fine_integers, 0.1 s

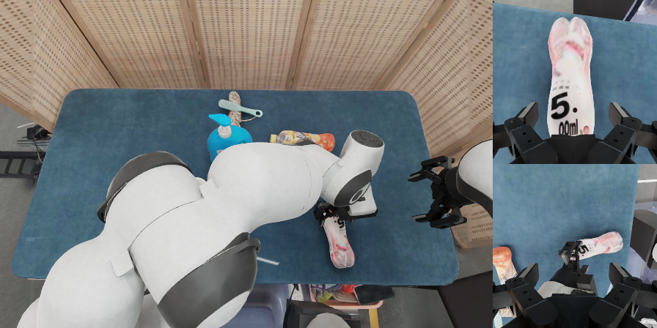R 352 -373 285, 0 24 -97, -100 1 0, 85. L 327 -259 67, -38 -8 -92, -23 97 1, 85. Camera 158 2 881, 37 3 -93, 10 -99 1
35233,-37276,28476,-20869,21059,2522,8494,32661,-25931,6712,3208,-27296,457,8492

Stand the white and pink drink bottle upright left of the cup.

35222,-37266,28465,-20870,21068,2522,8494,31922,-26483,3949,3329,-27548,635,8493
